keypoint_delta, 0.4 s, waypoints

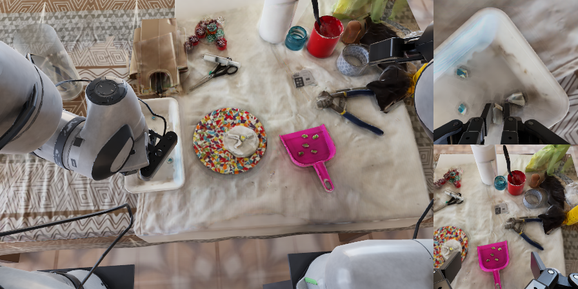R 320 463 373, -5 87 48, 100 1 7, 88. L -176 841 321, 0 100 0, -52 0 -85, 20. Camera 863, 2 91 41, 100 -2 0

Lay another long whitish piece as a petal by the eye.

L501500501502500504497501496
